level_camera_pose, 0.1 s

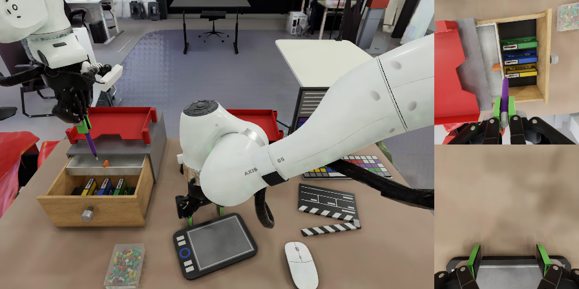R -33 590 422, 0 100 0, 93 0 37, 79. L -316 342 501, 0 100 1, 1 1 -100, 11. Camera 598, 0 62 78, 100 0 0
R492647356500600500593500537079 L421586375500600501501501400011

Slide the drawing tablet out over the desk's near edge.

R492648352500600500593500537080 L436587384500600500501500400000
